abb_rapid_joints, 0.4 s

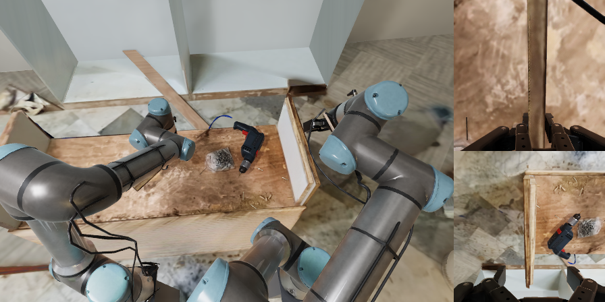R joints 45 -127 111 -95 -71 -41, 372 -363 405, 46 1 -89, -1 100 1, 88. L joints 61 -73 109 -126 -90 15, 536 166 65, -1 0 -100, 69 72 0, 26. Camera -89 -33 1027, 54 -4 -84, -7 -100 0
T_ROB_R: MoveAbsJ [45.3,-126.6,111.4,-94.9,-70.9,-41.1], vmax, fine, tool0;
T_ROB_R: g_MoveTo 87.6;
T_ROB_L: MoveAbsJ [61.3,-72.8,109.5,-126.2,-90.0,15.4], vmax, fine, tool0;
T_ROB_L: g_MoveTo 26.3;

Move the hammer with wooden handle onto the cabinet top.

T_ROB_L: MoveAbsJ [56.5,-63.1,101.6,-128.3,-90.1,-2.2], vmax, fine, tool0;
T_ROB_L: g_MoveTo 0.0;
